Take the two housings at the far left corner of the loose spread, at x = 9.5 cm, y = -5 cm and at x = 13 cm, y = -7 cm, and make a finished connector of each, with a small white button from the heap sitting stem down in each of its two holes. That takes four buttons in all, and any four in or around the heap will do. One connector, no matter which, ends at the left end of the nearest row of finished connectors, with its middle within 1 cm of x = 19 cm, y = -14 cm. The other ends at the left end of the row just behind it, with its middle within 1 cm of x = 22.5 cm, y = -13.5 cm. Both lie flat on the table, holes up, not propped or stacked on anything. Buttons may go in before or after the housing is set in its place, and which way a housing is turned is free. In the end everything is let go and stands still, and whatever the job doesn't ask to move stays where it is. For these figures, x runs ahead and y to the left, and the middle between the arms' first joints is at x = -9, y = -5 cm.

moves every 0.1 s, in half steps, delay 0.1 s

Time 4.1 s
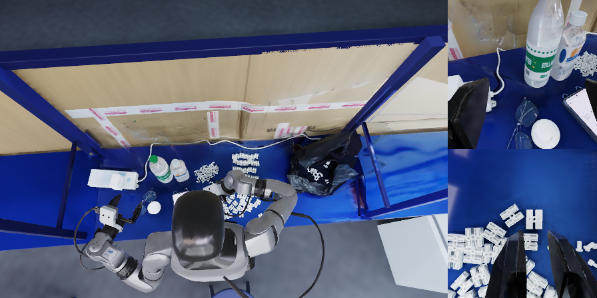C566 R491750301458588479461503592020e548699294 L414716295529532590595498470080e435720230

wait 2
R500504500
R498506498
R498510498
R498512496
R500512496
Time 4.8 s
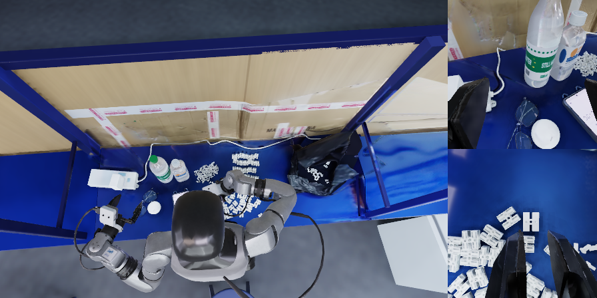C566 R490751301457588480461502592020e547699294 L414716295529532590595498470080e435720230

R500512494498500500500
R500512494
R498514494
R498514494498502500500
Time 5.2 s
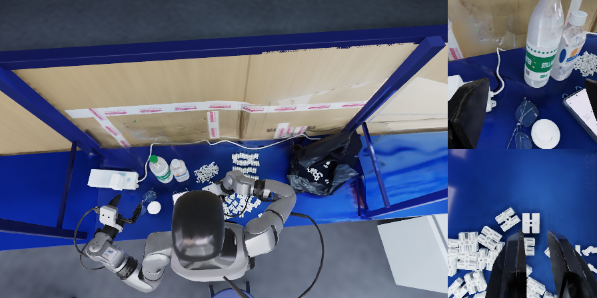C566 R490752301457588480462502592020e547700294 L414716295529532590595498470080e435720230

R500512494
R502512494
R502512494
R502512494
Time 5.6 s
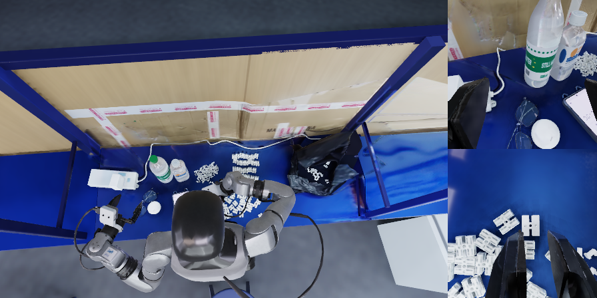C566 R489753301456588481463502593020e547701294 L414716295529532590595498470080e435720230

R500512494
R500512494
R502510494
R502510494
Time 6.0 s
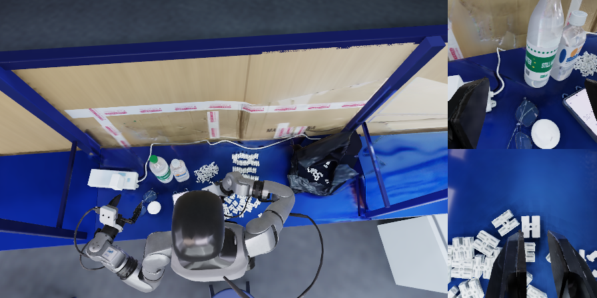C566 R489755301456588481463502593020e546701293 L414716295529532590595498470080e435720230

R502508494
R502508494
R502506494
R503506492
